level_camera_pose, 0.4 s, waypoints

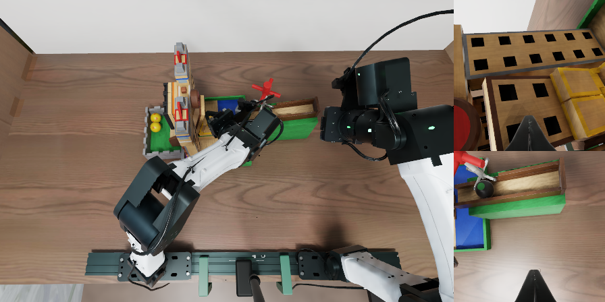R 221 513 252, -10 87 48, 99 12 -1, 0. L -64 638 345, -62 33 71, 22 95 -24, 0. Camera 806, -2 94 34, 100 2 0
R555628313490587548599512499000 L484660336438533571522595476000

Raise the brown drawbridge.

L479657335437531571521595477000
